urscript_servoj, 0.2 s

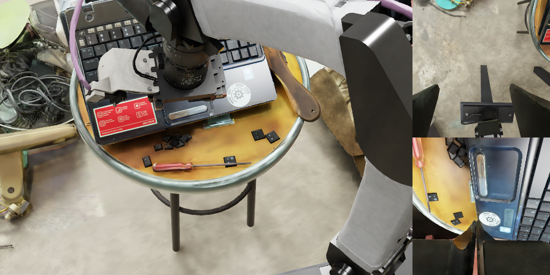R joints 32 97 70 -54 3 -56, 290 -94 94, 17 5 -98, 98 -4 17, 0. L joints 12 86 110 -87 5 9, 277 280 317, 47 2 -88, 3 -100 0, 87. Camera -120 4 713, 48 -12 -87, -23 -97 0
servoj([0.5546, 1.6851, 1.2247, -0.9377, 0.0449, -0.9845]) # right
rq_move(255) # right
servoj([0.2078, 1.4993, 1.9275, -1.5132, 0.0820, 0.1583]) # left
rq_move(0) # left

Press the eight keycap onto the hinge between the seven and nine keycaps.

servoj([0.5577, 1.6036, 1.0815, -0.8835, -0.0286, -0.9601]) # right
